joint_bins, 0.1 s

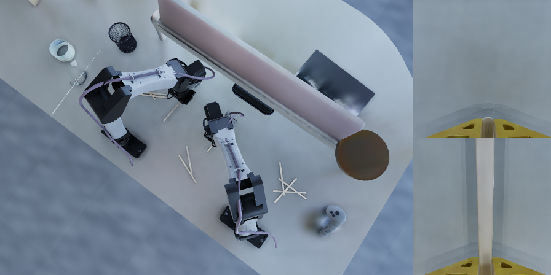R joints 52 120 85 -59 0 54, 231 -15 25, -4 -4 -100, -5 -100 4, 5. L joints -19 106 66 -53 1 -16, 290 208 25, -6 0 -100, -5 -100 0, 5. Camera 124 -43 964, 9 7 -99, 58 -81 -1

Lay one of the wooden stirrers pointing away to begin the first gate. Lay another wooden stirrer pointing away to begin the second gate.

128 128 128 129 128 128 0 128 129 128 128 128 127 0
